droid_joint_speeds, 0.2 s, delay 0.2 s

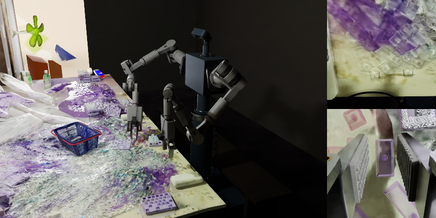R joints -27 84 30 -77 59 65 7, 447 33 32, 17 38 -91, 92 -40 0, 23. L joints 44 93 -99 -108 -22 149 -29, 371 427 110, -1 -1 -100, 0 -100 1, 81. Camera 848 1679 841, -32 -88 -34, -94 34 0

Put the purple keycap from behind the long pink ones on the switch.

[-0.01, 0.01, 0.00, 0.03, 0.00, -0.02, -0.03, 0.68, 0.00, 0.00, 0.00, 0.00, 0.00, 0.00, 0.00, 0.00]
